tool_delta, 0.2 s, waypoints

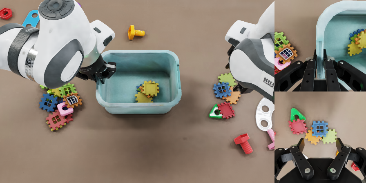R 304 761 355, -5 100 -2, -16 1 99, 77. L -110 755 346, 12 99 1, 99 -12 1, 14. Camera 856, 1 93 38, 100 -1 0

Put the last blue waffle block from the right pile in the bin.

R494497558499494499499 L500500500501500501486
